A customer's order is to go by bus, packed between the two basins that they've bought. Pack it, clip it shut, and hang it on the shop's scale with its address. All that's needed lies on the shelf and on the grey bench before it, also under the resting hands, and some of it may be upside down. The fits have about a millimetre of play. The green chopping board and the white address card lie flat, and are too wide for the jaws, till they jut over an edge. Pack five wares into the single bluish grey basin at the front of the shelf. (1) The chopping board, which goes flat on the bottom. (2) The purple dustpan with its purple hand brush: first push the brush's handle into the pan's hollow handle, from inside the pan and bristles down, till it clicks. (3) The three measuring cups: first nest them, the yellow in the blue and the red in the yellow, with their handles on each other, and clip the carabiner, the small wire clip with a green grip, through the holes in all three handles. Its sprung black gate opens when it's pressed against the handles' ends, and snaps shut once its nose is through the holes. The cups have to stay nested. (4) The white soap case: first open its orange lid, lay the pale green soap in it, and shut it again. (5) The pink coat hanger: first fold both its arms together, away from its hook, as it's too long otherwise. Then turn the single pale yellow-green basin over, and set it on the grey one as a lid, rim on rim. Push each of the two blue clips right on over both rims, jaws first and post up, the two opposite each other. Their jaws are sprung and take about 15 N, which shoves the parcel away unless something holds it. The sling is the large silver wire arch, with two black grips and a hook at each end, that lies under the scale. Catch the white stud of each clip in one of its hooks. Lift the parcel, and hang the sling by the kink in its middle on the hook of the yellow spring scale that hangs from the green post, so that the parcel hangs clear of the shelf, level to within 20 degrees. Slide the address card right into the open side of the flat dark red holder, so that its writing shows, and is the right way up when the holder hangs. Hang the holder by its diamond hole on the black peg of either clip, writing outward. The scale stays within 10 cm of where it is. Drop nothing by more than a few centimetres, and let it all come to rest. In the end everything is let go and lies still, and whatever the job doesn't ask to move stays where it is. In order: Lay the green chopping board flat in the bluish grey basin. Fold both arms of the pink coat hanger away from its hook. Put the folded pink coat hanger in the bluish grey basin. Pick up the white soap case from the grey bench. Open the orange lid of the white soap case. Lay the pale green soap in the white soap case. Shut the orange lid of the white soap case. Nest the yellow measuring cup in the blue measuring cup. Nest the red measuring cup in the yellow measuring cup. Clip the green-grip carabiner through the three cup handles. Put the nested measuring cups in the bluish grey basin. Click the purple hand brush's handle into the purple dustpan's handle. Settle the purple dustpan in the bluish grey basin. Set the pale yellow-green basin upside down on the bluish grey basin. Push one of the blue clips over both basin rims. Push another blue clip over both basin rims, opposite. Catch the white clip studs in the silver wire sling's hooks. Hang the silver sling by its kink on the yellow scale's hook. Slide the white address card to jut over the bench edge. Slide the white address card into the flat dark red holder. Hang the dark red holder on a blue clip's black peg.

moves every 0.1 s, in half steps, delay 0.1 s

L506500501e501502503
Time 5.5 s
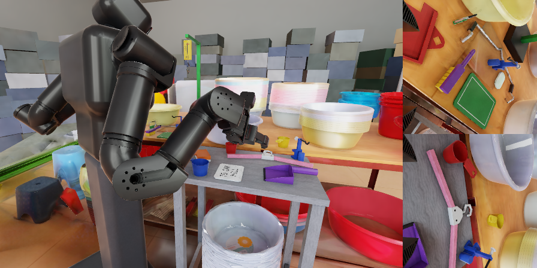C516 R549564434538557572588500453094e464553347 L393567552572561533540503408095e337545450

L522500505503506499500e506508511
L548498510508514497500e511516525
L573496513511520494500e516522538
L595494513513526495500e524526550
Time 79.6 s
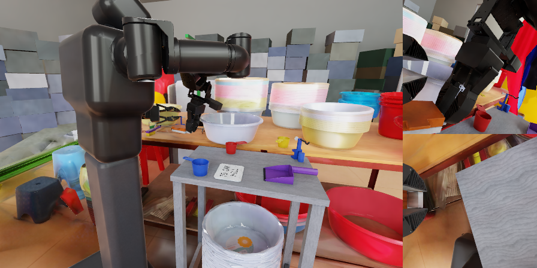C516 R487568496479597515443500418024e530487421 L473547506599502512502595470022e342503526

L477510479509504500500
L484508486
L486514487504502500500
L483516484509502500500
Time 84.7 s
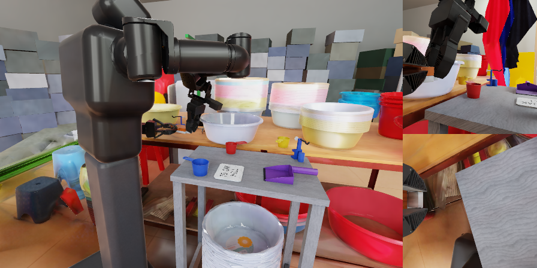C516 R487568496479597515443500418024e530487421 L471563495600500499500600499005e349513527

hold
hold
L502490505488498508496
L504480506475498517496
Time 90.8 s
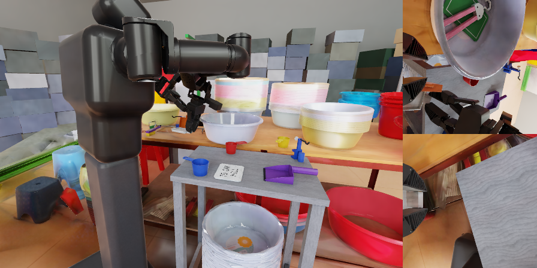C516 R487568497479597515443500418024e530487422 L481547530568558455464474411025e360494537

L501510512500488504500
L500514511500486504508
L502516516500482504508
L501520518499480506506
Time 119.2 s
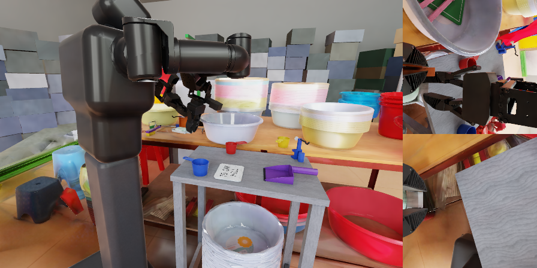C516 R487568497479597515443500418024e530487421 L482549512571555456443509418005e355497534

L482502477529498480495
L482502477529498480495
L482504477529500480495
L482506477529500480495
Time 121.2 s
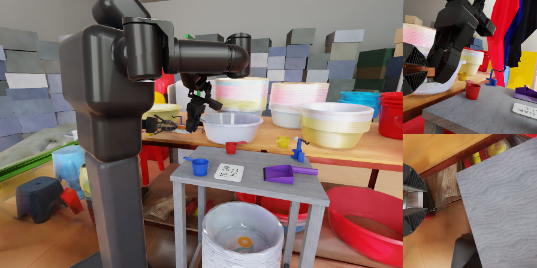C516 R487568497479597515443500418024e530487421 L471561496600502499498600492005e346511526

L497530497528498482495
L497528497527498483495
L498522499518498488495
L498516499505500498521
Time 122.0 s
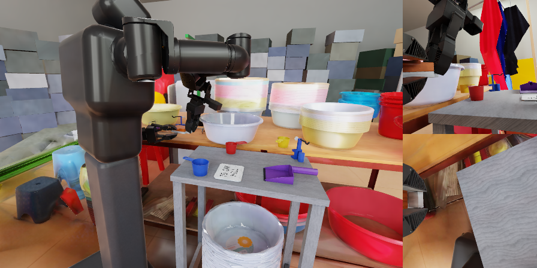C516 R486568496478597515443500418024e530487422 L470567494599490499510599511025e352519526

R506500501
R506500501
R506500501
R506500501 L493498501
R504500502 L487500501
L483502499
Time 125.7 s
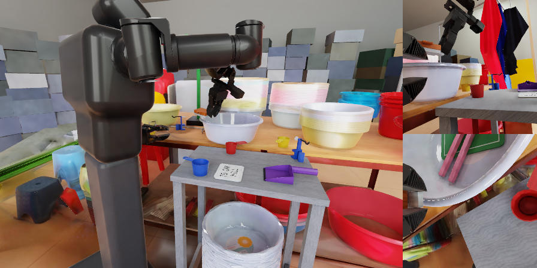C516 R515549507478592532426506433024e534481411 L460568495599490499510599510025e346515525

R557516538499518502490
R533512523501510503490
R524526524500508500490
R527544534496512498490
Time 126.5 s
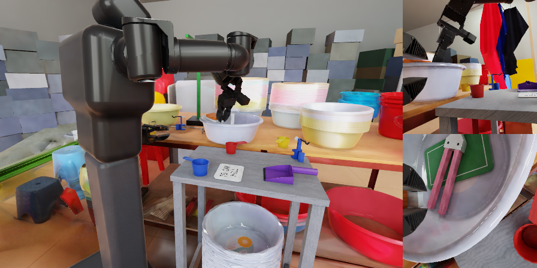C516 R529559520485593534416507445024e529487423 L460568495599490499510599510025e346515525

R504534517497506501490
R505528513
R504522511498504499490
R502520505
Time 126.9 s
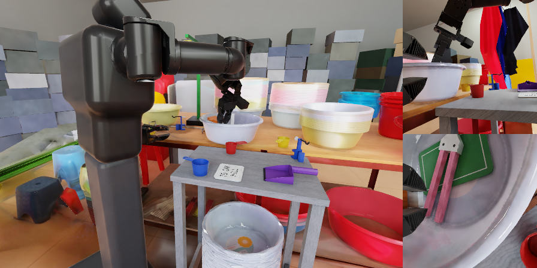C516 R530565523487593534415506448024e527489427 L460568495599490499510599510025e346515525

R500516504
R503514503500502500490
R500514504
R499514506499502502490
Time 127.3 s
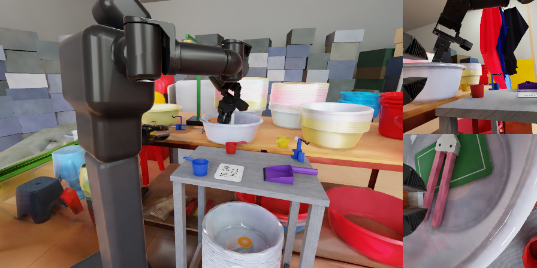C516 R531567524488593534414507449024e525490429 L460568495599490499510599510025e346515525

R499512506
R499510502
R498506499
R496504498
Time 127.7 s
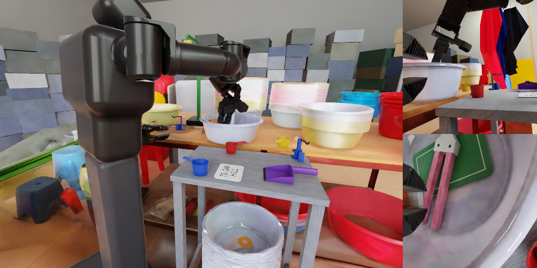C516 R531568526488593534414507450024e524491430 L460568495599490499510599510025e346515525

R496504498
R497504497
R497504497
R496504498
R496504498
R498504499
R499504497
R497504497
R496504498
R496504498
R497504497
R499524497
R499540497
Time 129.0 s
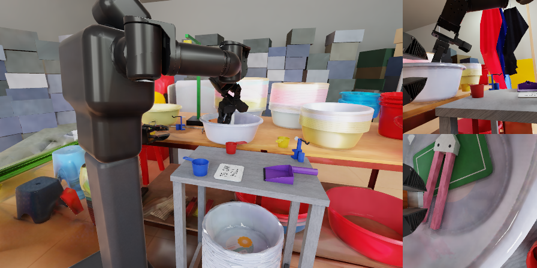C516 R531569526487593534414507450024e524492430 L460568495599490499510599510025e346515525

R500542496
R499532497
R499526497498502499490
R499524497
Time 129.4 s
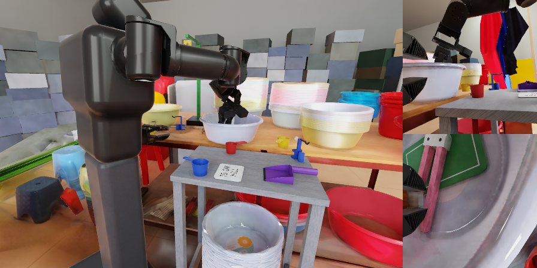C516 R532576525488593533413507450024e524495430 L460568495599490499510599510025e346515525

R496520498
R499516497
R498514499
R498514499
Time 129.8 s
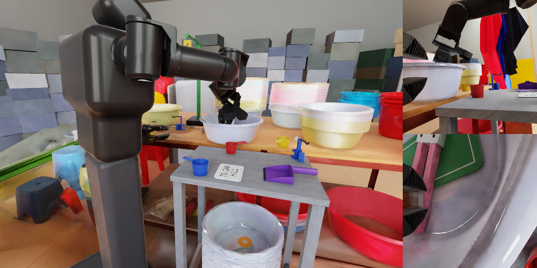C516 R531579525488594533413506451024e523497431 L460568495599490499510599510025e346515525

R497516497
R497516497
R498512499499498502514
R498506499499498502512
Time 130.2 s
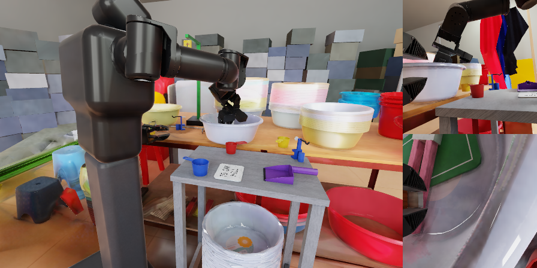C516 R531581525488594533413506450024e523498431 L460568495599490499510599510025e346515525

R499504497499500502510
R497504497
R497504497
R497504497
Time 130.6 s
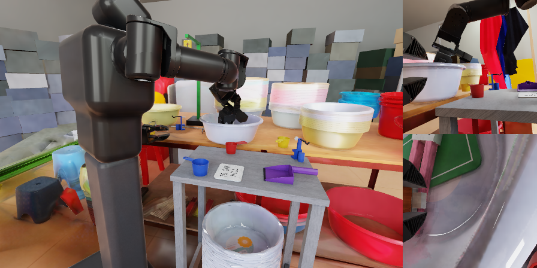C516 R532581525488594533413506450034e522498431 L460568495599490499510599510025e346515525

R497504497
R497504497
R497504497
R496502498
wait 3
R498476499
R498452499
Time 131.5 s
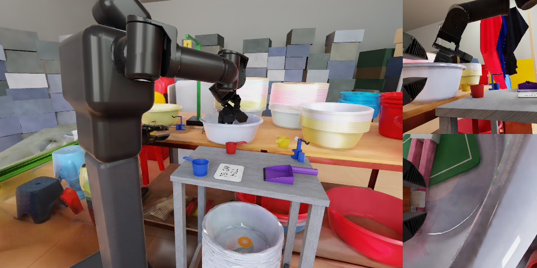C516 R531580524487594532413505450034e523497431 L460568495599490499510599510025e346515525

R500432504
R501432503
R501458503
R503484503
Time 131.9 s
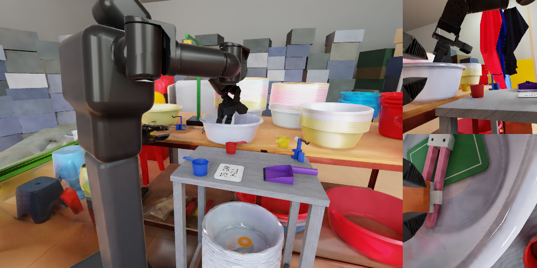C516 R530569525487594533413505450034e524492430 L460568495599490499510599510025e346515525

hold
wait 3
R507496499e501494498
R524492495501506498500e504484495
R553484488502514496500e509470489
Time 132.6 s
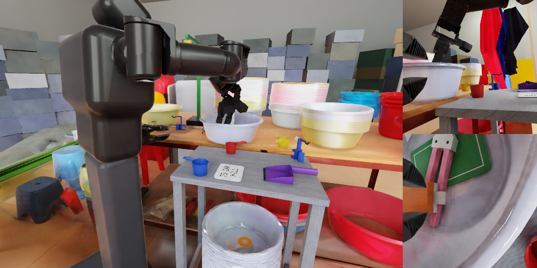C516 R531569524487594533413505451034e525489429 L460568495599490499510599510025e346515525

R580474483504520495500e513458481
R602462477506528492500e515448476
R620450470509534491500e515440472
R632434469512536492500e515436467
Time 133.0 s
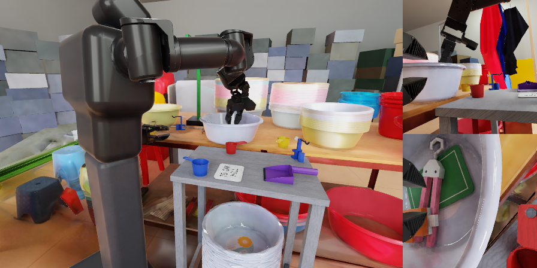C516 R549562520496592539405509469034e527480425 L460568495599490499510599510025e346515525

R645424463515542491500e512438464
R644416461517542490500e510442463
R632414458517540490500e507448464
R616420459515536491500e503456469
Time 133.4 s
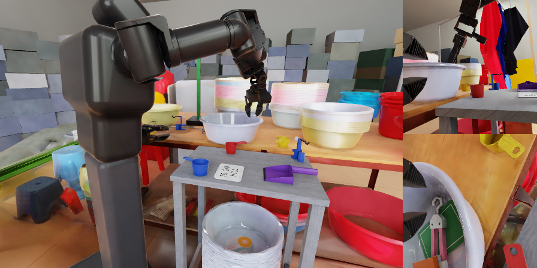C516 R576546513513586549401515500034e529469418 L460568495599490499510599510025e346515525

R589436467512528492500e502466477
R555458479509518495500e501480483
R525482489503506497500e501492492
R508496497
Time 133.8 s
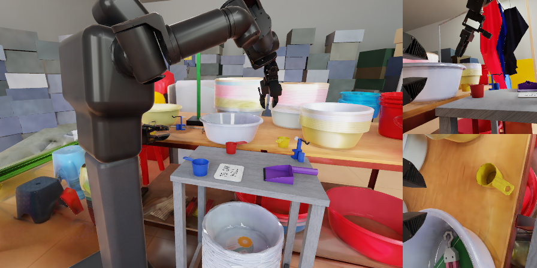C516 R588537508522583552403517514034e530464414 L460568495599490499510599510025e346515525

hold
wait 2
R501502498e499500502
R499514497499506502500e499502502
R497530492499510506500e499506506
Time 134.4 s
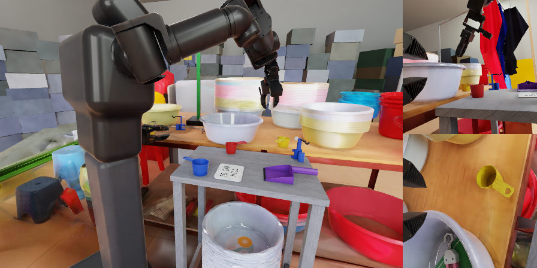C516 R588538508523583551403517516034e530464414 L460568495599490499510599510025e346515525

R495548487500514511500e499508506
R498560479499518513500e499510506
R501564474499522513500e501512507
R508566466497528512500e502512505
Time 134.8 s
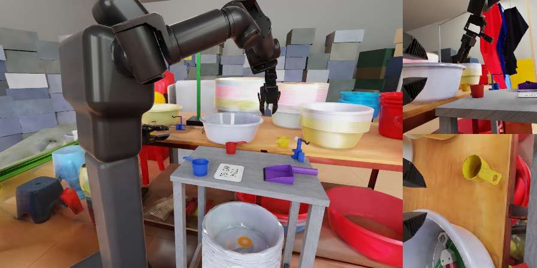C516 R587548505522584549405508529034e530466415 L460568495599490499510599510025e346515525

R513568460497530512500e501512507
R519564458498532510500e500510504
R524560450497534507500e501510503
R524554451495532507500e500508504
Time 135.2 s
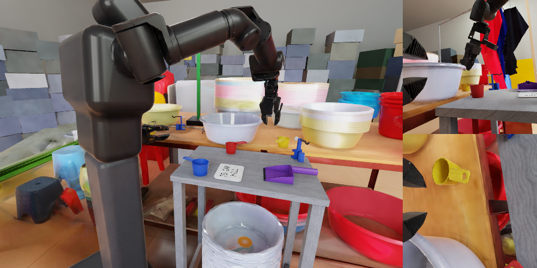C516 R591560497526586543414500551034e530468416 L460568495599490499510599510025e346515525

R524546451494528504500e500508504
R525536458497524503500e501506503
R517528466497520503500e501504503
R512516479497512501500e499502502
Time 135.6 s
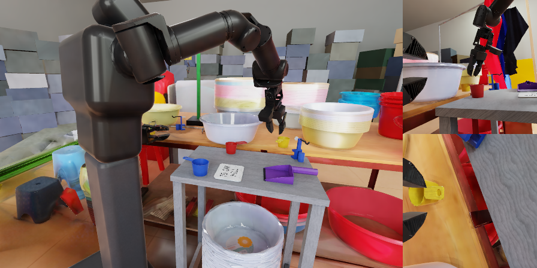C516 R595568489531588535425499567034e530469416 L460568495599490499510599510025e346515525

R505506493e500500500
hold
hold
hold
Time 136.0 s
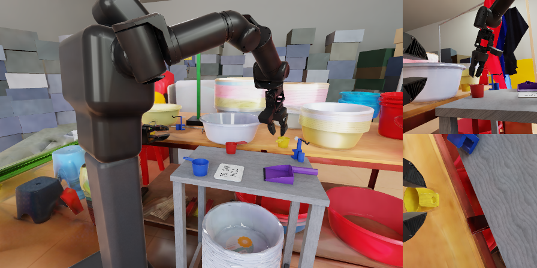C516 R596569488531588535426500568034e530471418 L460568495599490499510599510025e346515525

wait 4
R507522510500500500510
R516544518500500500510
R511546514500500500508
R511532509
R510526511
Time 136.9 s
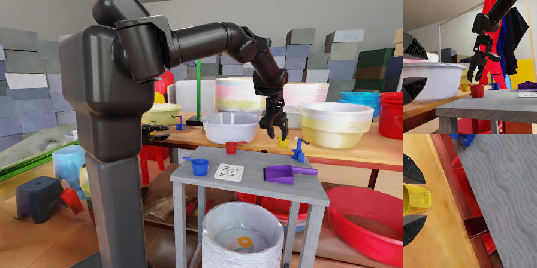C516 R598576491532588535426500568044e529479422 L460568495599490499510599510025e346515525

R509528510
R505518504500500500460
R504504500498500499460
R503498499500500500467
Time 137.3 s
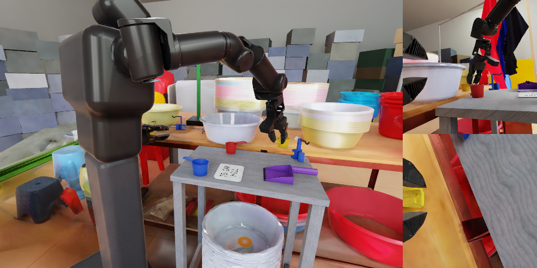C516 R599579492532588535426500568025e528484424 L460568495599490499510599510025e346515525

R501500498500500500477
R501500498500502500476
R501498498500502500476
R501478498
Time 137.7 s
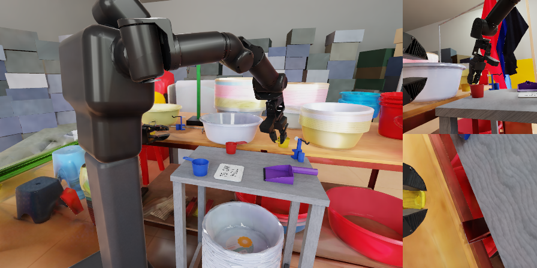C516 R599580492532588535427500568025e528483424 L460568495599490499510599510025e346515525

R501460498
R504446502
R502446501e506472485
R502468501e506486487
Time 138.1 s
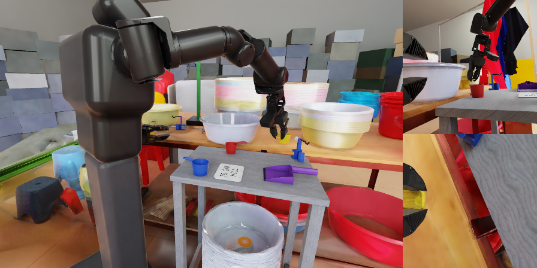C516 R600571491532588534427501568025e528479423 L460568495599490499510599510025e346515525

R499486506
hold
hold
hold
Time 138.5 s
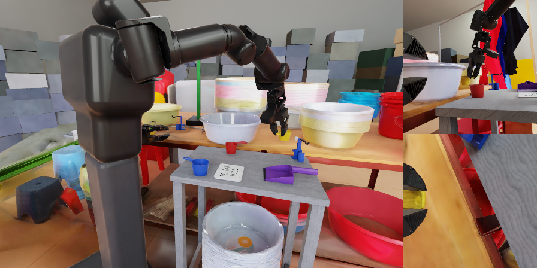C516 R599570492532588535427500568025e530474419 L460568495599490499510599510025e346515525

hold
R467472481500512500490
R431448463500524500490
R415448469503524503490
R418468477503518503490
R428478470499518502490
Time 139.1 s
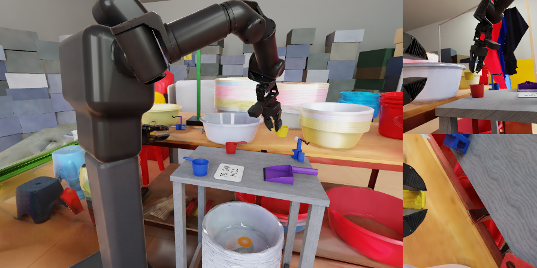C516 R587561485538588528441500580025e531462407 L460568495599490499510599510025e346515525

R453486482499512502490
R454490484501512503490
R445492471502520501490
R430492469502520501490
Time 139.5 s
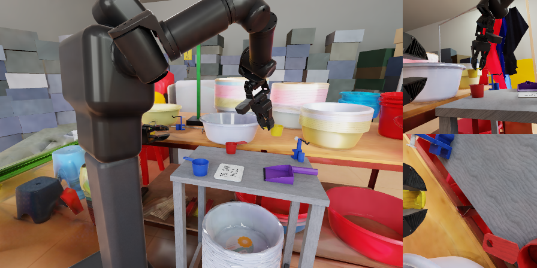C516 R577559480541588523452500588025e531456400 L460568495599490499510599510025e346515525

R452496481499512502490
R452496481499512502490
R445494471500520500490
R429498469501520503490
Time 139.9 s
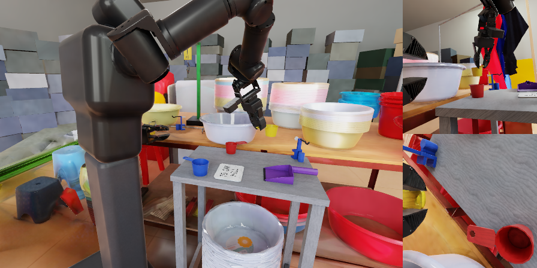C516 R566558474544588517464500593025e531453395 L460568495599490499510599510025e346515525

R453498482502512501490
R452498479500512500490
R443498471500520500490
R429500469501520503490
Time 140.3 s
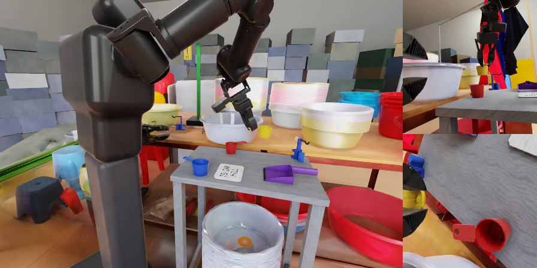C516 R556558469546588512476500597025e531452393 L460568495599490499510599510025e346515525

R454498480499512502490
R454498480499512502490
R444498473500520500490
R429502469500520500490
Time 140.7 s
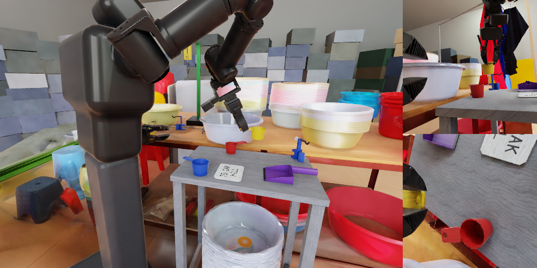C516 R545557464547588506490499599025e530451393 L460568495599490499510599510025e346515525

R452504479499512502490
R451504476499512502490
R443502471500520500490
R427506468499520502490
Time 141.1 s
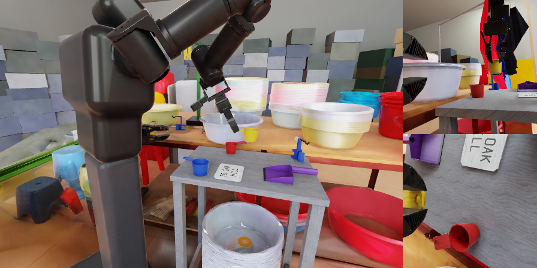C516 R535557458547588499503499600025e530452397 L460568495599490499510599510025e346515525

R452504479499512502490
R452504479499512502490
R443504471500520500490
R427506468499518502490
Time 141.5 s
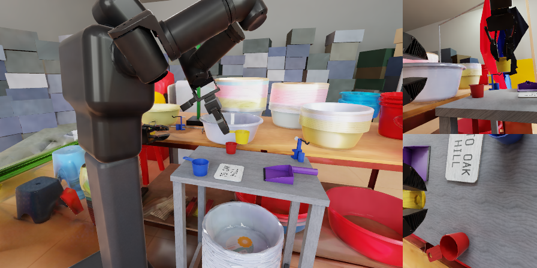C516 R525557453547588493517499599025e530456404 L460568495599490499510599510025e346515525

R450506480499510502490
R452508481501512503490
R442504468498520504490
R456506485499510502490
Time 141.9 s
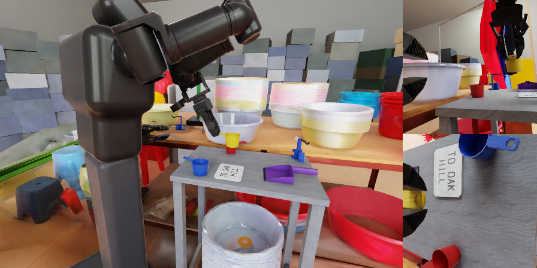C516 R515560447544589487527501596025e528460414 L460568495599490499510599510025e346515525

R448498484503516499490e436454575
R454494486503516499490e441456559
R435498478503520499490e438464567
R423502472504526500490e420450567
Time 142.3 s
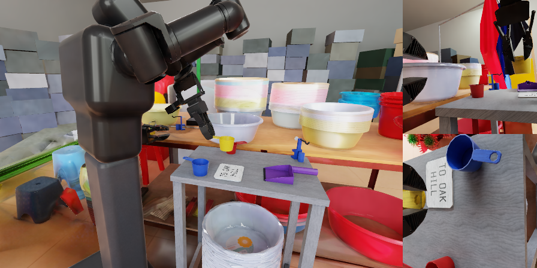C516 R509560444543589484534501594025e520455423 L460568495599490499510599510025e346515525

R418506468503528499490e407440562
R440502478503524497490e422448544
R463502486502520495490e439464530
R475504487502514496490
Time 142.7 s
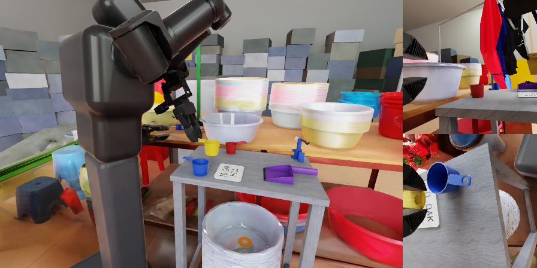C516 R495562439540589478548500588025e508448432 L460568495599490499510599510025e346515525

R480506487501510498490
R483504488501508498490
R486504492501508498490
R488504493500506500490e509520509
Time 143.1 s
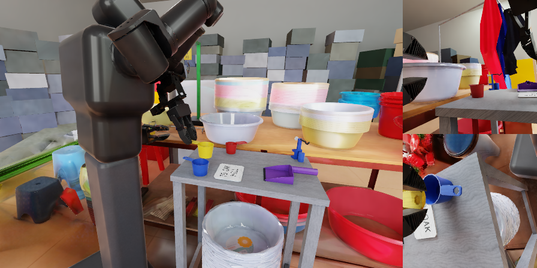C516 R491563436539589477554498584025e503446434 L460568495599490499510599510025e346515525

R488504493498504499490
R488504493500504500490
R489504495500504500490
R492502492
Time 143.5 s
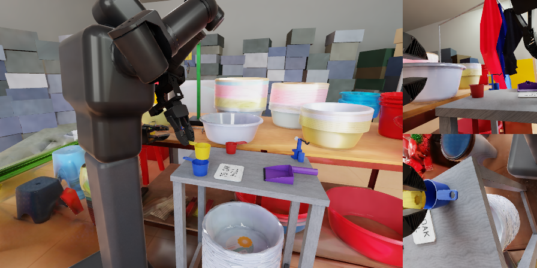C516 R488563435539589475556498583025e504449436 L460568495599490499510599510025e346515525

R492504494499504502490
R493502495
hold
Re508512501
